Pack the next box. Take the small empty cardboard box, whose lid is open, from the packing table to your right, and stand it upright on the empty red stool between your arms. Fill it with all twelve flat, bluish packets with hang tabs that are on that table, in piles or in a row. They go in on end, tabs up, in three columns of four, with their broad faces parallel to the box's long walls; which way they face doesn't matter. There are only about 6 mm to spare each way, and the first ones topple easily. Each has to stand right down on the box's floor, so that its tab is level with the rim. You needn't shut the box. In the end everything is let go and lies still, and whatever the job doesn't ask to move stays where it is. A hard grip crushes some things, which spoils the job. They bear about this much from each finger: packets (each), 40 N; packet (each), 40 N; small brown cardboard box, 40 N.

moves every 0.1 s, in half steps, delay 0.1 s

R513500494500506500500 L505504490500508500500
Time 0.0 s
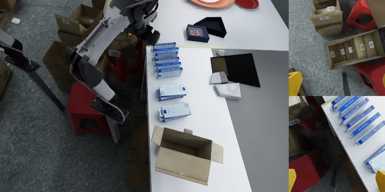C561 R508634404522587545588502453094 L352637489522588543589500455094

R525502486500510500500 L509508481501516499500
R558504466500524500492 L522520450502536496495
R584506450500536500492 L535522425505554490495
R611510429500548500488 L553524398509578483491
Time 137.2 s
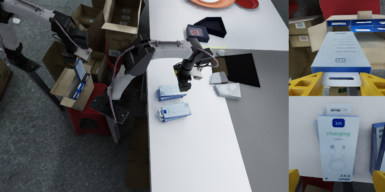C561 R559684377500600501514501401086 L416692411495600502473501404040

R464558493 L493524501
R475540496 L496514501
R482532498 L496506501
R486520499
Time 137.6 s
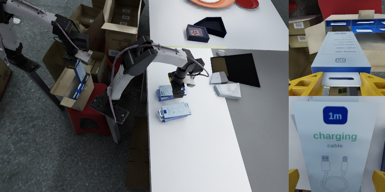C561 R555700376498600501514501401086 L416696411495600502473501404040

R489516499
R489506499 L501502510
R489498499 L503504519
R489496499 L503504519
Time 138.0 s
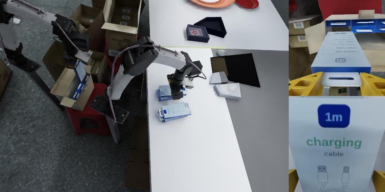C561 R554704376499600501514501401086 L416696411495600502473501404040

R490494501 L502502514
R489494499 L501500513
R493492501 L501500513
R496490501 L501506510
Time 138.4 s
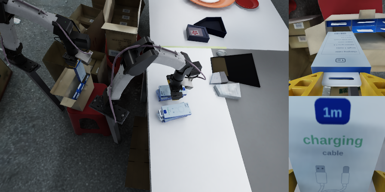C561 R553704375498600501514501401086 L416697411494600502472500404040

R500488503 L501510510
R500490503 L497516508
R499496501 L495518507
L496518504
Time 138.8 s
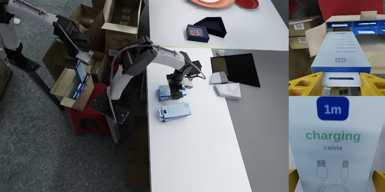C561 R553703375499600501514501401086 L416698411495600502472501404040

L496518504
L497512506
L497506506
L498502504
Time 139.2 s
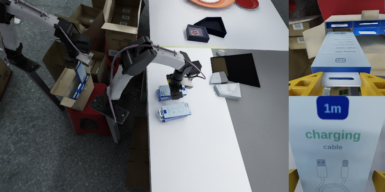C561 R553703375499600501514501401086 L416701411495600502472500404040

L498500504
L498500504
L498500504
hold
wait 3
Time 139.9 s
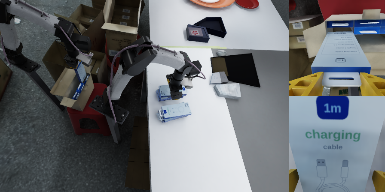C561 R553703375499600501514501401086 L416701412494600502473500404040

hold
R500500500500500500495 L500508500
R500500500500500500495 L499516499
R500500500500500500490 L496536498499498501500
R500500500500500500490 L494554497
R500500500500500500490 L492570497
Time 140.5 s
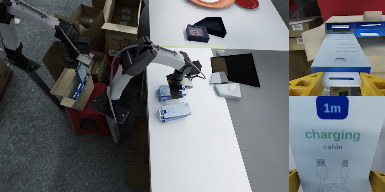C561 R553703375499600501514501401076 L416704412496600502473501404040

R500500500500500500490 L487578498
R500486500500500500490 L489578499
R500472500500500500492 L490576498
R500432506501494499493 L494572497497498500500
